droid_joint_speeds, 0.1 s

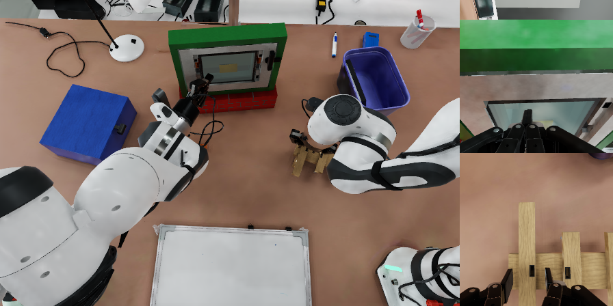R joints 52 7 -13 -149 -23 160 82, 369 -248 86, 19 -7 -98, -37 -93 0, 45. L joints -99 50 52 -124 150 122 68, 559 69 185, 88 -48 5, -5 2 100, 0. Camera 0 2 927, 38 0 -93, 1 -100 1

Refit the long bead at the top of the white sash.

[0.01, 0.07, -0.01, 0.01, -0.02, 0.06, 0.03, 0.50, 0.00, 0.00, 0.00, 0.00, 0.00, 0.00, 0.00, 1.00]
